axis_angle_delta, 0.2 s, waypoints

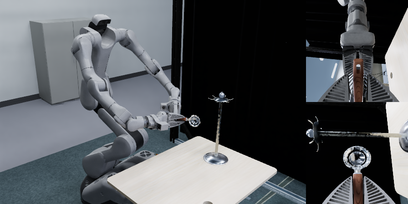R 504 -60 253, 50 86 -11, -5 -10 -99, 21. L 452 -50 256, 51 -86 6, -4 -10 -99, 38. Base. Camera 1266 -1551 970, -51 79 -34, 84 54 0

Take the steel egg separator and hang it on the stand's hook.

right position: 0.0 0.0 0.0; rotation: -0.43 0.20 0.88 0.4; gripper: 0.0
left position: 0.0 -0.1 0.0; rotation: 0.89 0.27 -0.36 0.2; gripper: 0.0
base: 0.0 0.0 0.0
